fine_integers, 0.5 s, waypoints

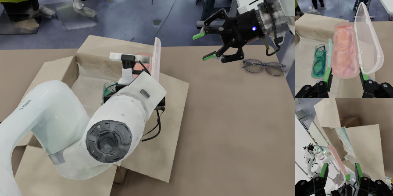R 550 -240 229, 4 84 -55, -51 -45 -73, 58. L 424 -74 192, 78 -12 -61, -6 -99 11, 58. Camera -99 -88 826, 62 -1 -78, -1 -100 0
55047,-24020,22893,-20785,5937,2658,5760,42366,-7404,19171,27101,-57,13191,5833

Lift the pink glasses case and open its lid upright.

57398,-28638,21760,-21672,8187,3349,5836,42437,-7241,19667,27982,-1052,13664,1903
